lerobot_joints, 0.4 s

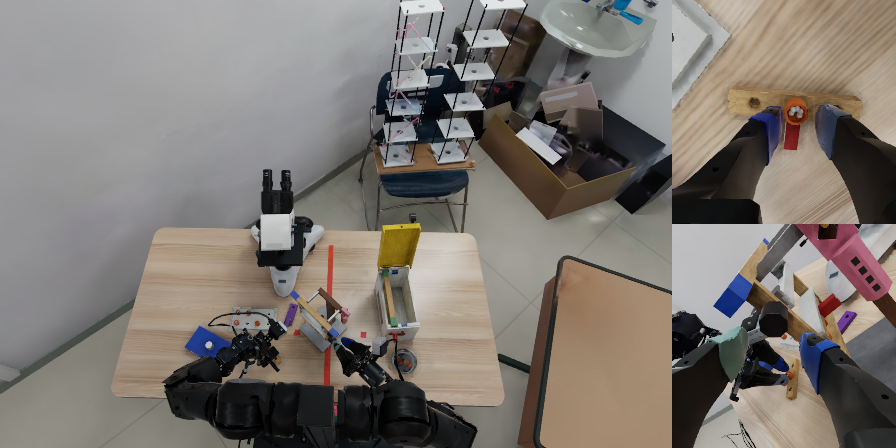R joints -7 43 -52 88 59 26 39, 216 -32 171, 67 74 -1, 53 -48 -70, 35. L joints -23 -53 64 86 -43 -5 38, 220 184 25, 19 -20 -96, -72 -69 0, 22. Camera -104 -26 1325, 52 1 -85, 3 -100 1
{"right_j1.pos": -7.4, "right_j2.pos": 43.5, "right_j3.pos": -52.2, "right_j4.pos": 87.8, "right_j5.pos": 58.9, "right_j6.pos": 26.2, "right_j7.pos": 39.1, "right_grip.pos": 35, "left_j1.pos": -23.3, "left_j2.pos": -52.7, "left_j3.pos": 64.0, "left_j4.pos": 85.7, "left_j5.pos": -43.1, "left_j6.pos": -4.6, "left_j7.pos": 37.8, "left_grip.pos": 22}

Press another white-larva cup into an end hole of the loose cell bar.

{"right_j1.pos": -7.4, "right_j2.pos": 43.5, "right_j3.pos": -52.2, "right_j4.pos": 87.8, "right_j5.pos": 58.9, "right_j6.pos": 26.2, "right_j7.pos": 39.1, "right_grip.pos": 36, "left_j1.pos": -23.7, "left_j2.pos": -55.7, "left_j3.pos": 62.7, "left_j4.pos": 91.2, "left_j5.pos": -45.4, "left_j6.pos": -3.4, "left_j7.pos": 41.1, "left_grip.pos": 21}
